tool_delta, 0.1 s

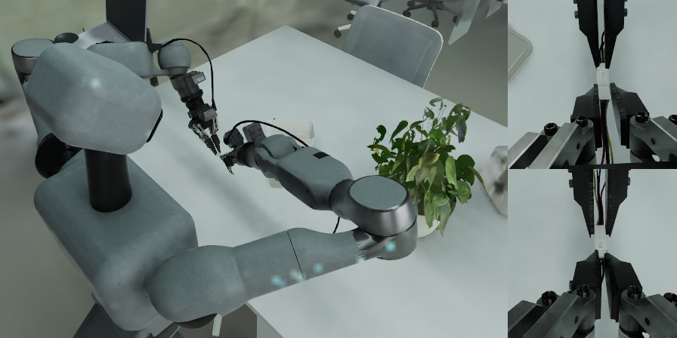R -92 854 875, -47 65 60, 79 0 62, 8. L -113 853 900, 37 83 -41, -76 1 -65, 9. Camera 999, 0 72 70, 100 0 0

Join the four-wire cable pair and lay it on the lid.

R496496490500497501492 L508504502499501502516
